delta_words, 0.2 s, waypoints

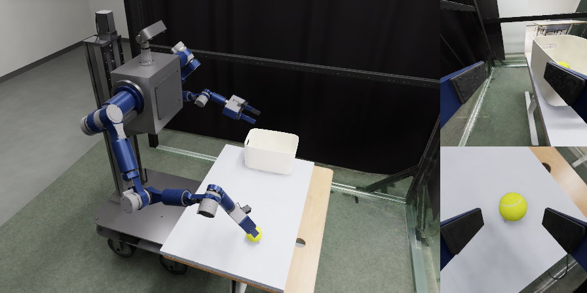R 107 1014 932, 41 87 28, 57 -1 -82, 86. L 196 945 1673, 89 32 -32, -35 4 -94, 86. Camera 1112, 0 56 83, 100 0 0

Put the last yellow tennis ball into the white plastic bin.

R right 26 down 64 away 24 tipaway 1
